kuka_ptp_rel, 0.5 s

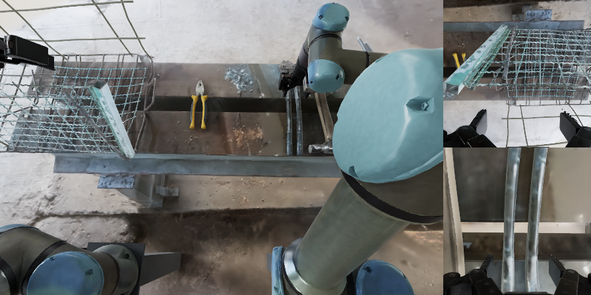R joints 83 -67 109 -133 -90 -6, 571 -237 40, 1 1 -100, 0 100 1, 70. L joints 71 -126 113 -103 -83 -15, 372 357 413, 45 -1 -89, 2 100 0, 88. Camera 73 -2 763, 38 2 -93, 2 -100 -1

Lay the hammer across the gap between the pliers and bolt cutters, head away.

R: PTP_REL {A1 -0.01, A2 -1.71, A3 -0.83, A4 2.57, A5 0.00, A6 -0.01}
R: GRIP(64.0)
